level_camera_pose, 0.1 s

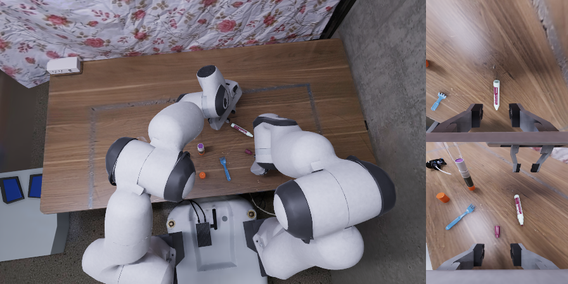R 190 1095 291, -37 90 23, 52 -1 85, 35. L 72 1094 450, 34 92 -21, 52 0 85, 35. Camera 1195, 0 96 29, 100 0 0
R547774323463590523552499585035 L518773363534592479552500585035

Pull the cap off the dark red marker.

done
